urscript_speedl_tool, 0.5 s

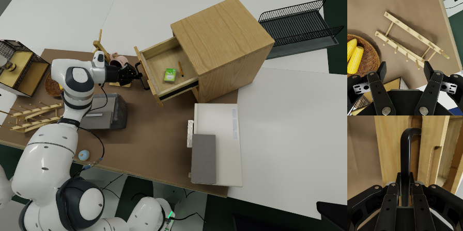R -267 652 453, 70 65 28, 60 -76 25, 16. L -1035 619 363, 1 100 0, -64 0 -77, 70. Camera 921, -14 93 34, 99 15 0

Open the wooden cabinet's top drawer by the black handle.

speedl(in_tool([0.001, 0.000, 0.000, 0.00, 0.00, 0.00]), a=5) # right
rq_move(255) # right
speedl(in_tool([0.000, 0.000, 0.000, 0.00, 0.00, 0.00]), a=5) # left
rq_move(51) # left
